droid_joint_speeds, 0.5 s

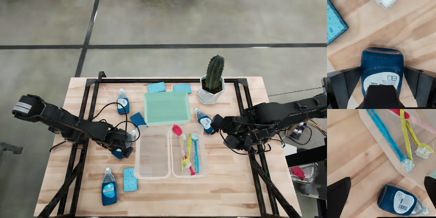R joints 11 62 54 -63 -1 -46, -44 -234 170, -7 34 -94, 54 80 25, 79. L joints -12 83 35 -37 7 -75, -68 243 24, -14 -11 -98, 44 88 -16, 70. Camera -255 13 928, 42 1 -91, 0 -100 -1

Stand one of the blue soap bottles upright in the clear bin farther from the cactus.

[0.00, 0.00, 0.00, 0.00, 0.00, 0.00, 0.01, 0.00, -0.08, 0.07, -0.16, 0.00, -0.26, 0.36]
